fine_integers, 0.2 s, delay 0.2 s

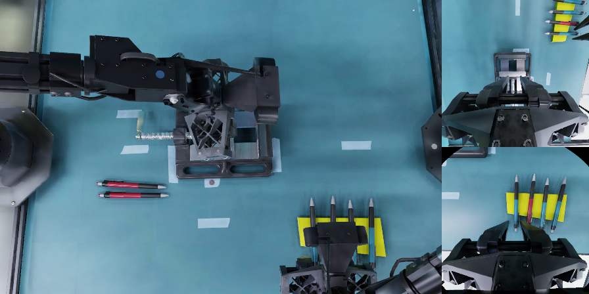R -209 -144 37, 32 2 -95, 2 -100 -1, 28. L 28 6 137, 0 -34 -94, -100 -1 1, 27. Camera -156 1 782, 22 3 -98, -1 -100 -4
-20936,-14401,3726,-30853,-288,-5068,2790,2794,613,13724,20396,-20211,3510,2666

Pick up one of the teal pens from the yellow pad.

-20214,-14761,2608,-31020,-210,-5415,2687,2777,614,13708,20378,-20209,3508,2667
